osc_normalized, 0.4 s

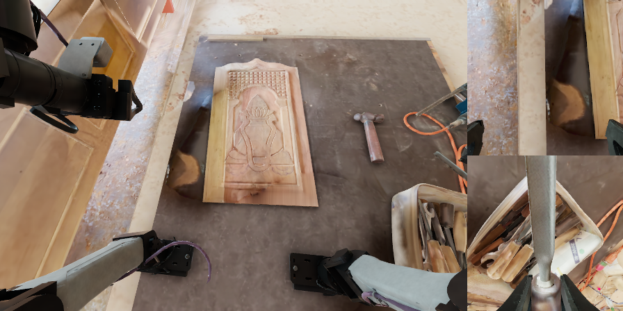R 174 -471 225, 1 -21 -98, 55 -82 18, 20. L 282 274 308, 48 0 -88, -1 -100 -1, 90. Camera 60 0 601, 40 7 -91, 9 -100 -4

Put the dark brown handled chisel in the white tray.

[-0.324, -0.140, 0.008, 0.051, 0.010, -0.297, 1.00, 0.000, 0.000, 0.000, 0.000, 0.000, 0.000, -1.00]
